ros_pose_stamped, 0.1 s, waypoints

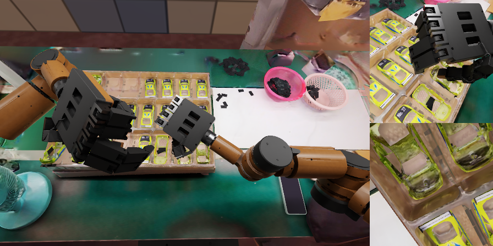R 432 66 145, 15 5 -99, -94 -30 -15, 46, tips -95 -76 147, -101 -121 151, -77 -139 149, -37 -90 43, -19 -109 34. L 305 167 357, 1 -49 -87, -26 -84 47, 67, tips -95 70 152, -115 139 154, -91 159 152, -37 90 43, -19 109 34. Camera 180 44 776, 41 -4 -91, -3 -100 3
right_pose: {position: {x: 0.4320, y: 0.0661, z: 0.1447}, orientation: {x: -0.804, y: 0.590, z: -0.044, w: 0.064}}
right_gripper: {position: 0.0459}
right_thumb: {thumb_x: -0.0953, thumb_y: -0.0756, thumb_z: 0.1473}
right_index: {index_x: -0.1011, index_y: -0.1213, index_z: 0.1507}
right_middle: {middle_x: -0.0772, middle_y: -0.1394, middle_z: 0.1492}
right_ring: {ring_x: -0.0369, ring_y: -0.0901, ring_z: 0.0430}
right_little: {little_x: -0.0193, little_y: -0.1093, little_z: 0.0341}
left_pose: {position: {x: 0.3051, y: 0.1670, z: 0.3565}, orientation: {x: 0.959, y: -0.126, z: 0.037, w: 0.252}}
left_gripper: {position: 0.0670}
left_thumb: {thumb_x: -0.0955, thumb_y: 0.0702, thumb_z: 0.1524}
left_index: {index_x: -0.1145, index_y: 0.1395, index_z: 0.1540}
left_middle: {middle_x: -0.0911, middle_y: 0.1592, middle_z: 0.1516}
left_ring: {ring_x: -0.0369, ring_y: 0.0905, ring_z: 0.0427}
left_little: {little_x: -0.0187, little_y: 0.1093, little_z: 0.0343}

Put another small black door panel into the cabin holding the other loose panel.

right_pose: {position: {x: 0.4718, y: -0.0009, z: 0.1347}, orientation: {x: -0.788, y: 0.609, z: -0.058, w: 0.068}}
right_gripper: {position: 0.0453}
right_thumb: {thumb_x: -0.0954, thumb_y: -0.0765, thumb_z: 0.1465}
right_index: {index_x: -0.1016, index_y: -0.1220, index_z: 0.1508}
right_middle: {middle_x: -0.0772, middle_y: -0.1395, middle_z: 0.1493}
right_ring: {ring_x: -0.0376, ring_y: -0.0907, ring_z: 0.0424}
right_little: {little_x: -0.0193, little_y: -0.1095, little_z: 0.0346}
left_pose: {position: {x: 0.3048, y: 0.1678, z: 0.3562}, orientation: {x: 0.959, y: -0.126, z: 0.036, w: 0.252}}
left_gripper: {position: 0.0662}
left_thumb: {thumb_x: -0.0946, thumb_y: 0.0707, thumb_z: 0.1519}
left_index: {index_x: -0.1152, index_y: 0.1403, index_z: 0.1539}
left_middle: {middle_x: -0.0913, middle_y: 0.1595, middle_z: 0.1517}
left_ring: {ring_x: -0.0373, ring_y: 0.0908, ring_z: 0.0421}
left_little: {little_x: -0.0187, little_y: 0.1094, little_z: 0.0344}
